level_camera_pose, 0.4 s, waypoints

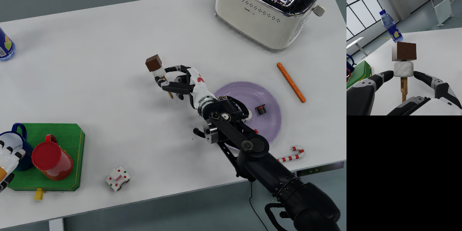R -32 852 454, -92 13 37, 39 47 79, 32, tips -8 104 204, -9 159 209, -16 119 145, -37 124 145, -55 128 144. L -337 765 187, -3 97 25, 51 -20 83, 32, tips -16 118 185, -11 178 186, 1 134 131, 21 141 129, 39 150 128. Camera 948, 0 93 37, 100 0 0
R492713364408513537539547579032t500500500i500500500m500500500r500500500l500500500 L416691297497597525551480583032t500500500i500500500m500500500r500500500l500500500

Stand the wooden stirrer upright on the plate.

R493710365414497550536566566000 L416691297497597525551480583038
